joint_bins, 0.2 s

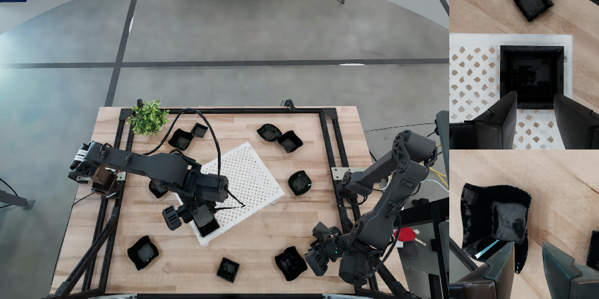R joints 62 83 47 -34 20 113, -236 -267 77, -12 46 -88, 54 -71 -45, 20. L joints -14 109 111 -78 14 43, -136 83 219, -29 -17 -94, -52 86 1, 28. Camera -256 12 930, 43 0 -91, 0 -100 -1

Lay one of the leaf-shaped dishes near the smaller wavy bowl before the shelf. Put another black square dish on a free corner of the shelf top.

128 128 128 128 128 128 63 124 118 113 132 121 123 90
